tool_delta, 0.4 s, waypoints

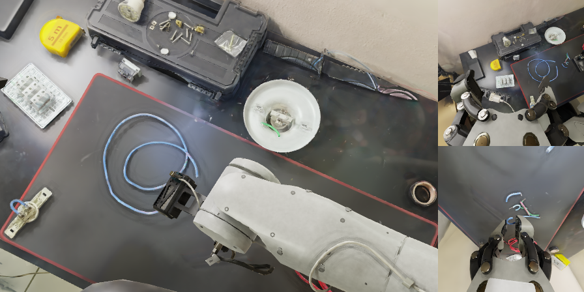R 25 898 117, 0 100 2, 50 -1 87, 18. L -331 667 334, 61 57 55, 66 1 -75, 121. Camera 955, 0 96 28, 100 0 0

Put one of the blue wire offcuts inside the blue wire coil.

R626538494495509539482
